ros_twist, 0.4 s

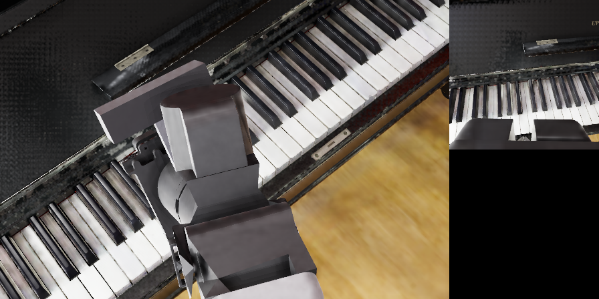R 391 -69 165, 72 3 -69, 4 -100 0, 0. Camera 145 12 751, 41 -22 -89, -48 -88 0

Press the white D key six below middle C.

twist: {linear: {x: 0.055, y: -0.070, z: -0.111}, angular: {x: 0.01, y: 0.04, z: 0.09}}
gripper: {position: 0.000}
